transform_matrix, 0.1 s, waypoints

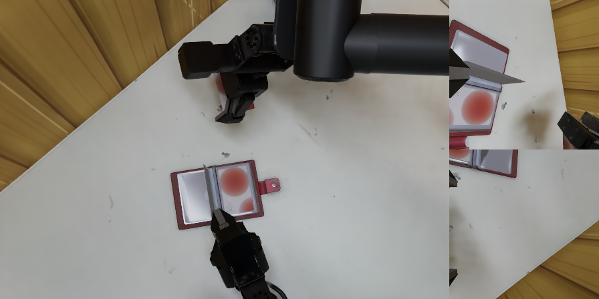R 467 -175 98, 22 41 -89, 88 -48 0, 84. L 303 -39 50, 75 -23 -62, -30 -95 0, 0. Camera 248 1 983, 15 -14 -98, -67 -74 0
right matrix: 0.424 0.879 0.218 0.467 0.780 -0.477 0.406 -0.175 0.461 -0.002 -0.887 0.098; gripper: 0.084
left matrix: 0.591 -0.300 0.749 0.303 -0.188 -0.954 -0.233 -0.039 0.784 -0.003 -0.621 0.050; gripper: 0.000

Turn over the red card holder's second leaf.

right matrix: 0.477 0.845 0.242 0.476 0.755 -0.534 0.380 -0.224 0.451 0.001 -0.893 0.098; gripper: 0.072
left matrix: 0.589 -0.296 0.752 0.312 -0.185 -0.955 -0.230 -0.026 0.787 -0.004 -0.617 0.044
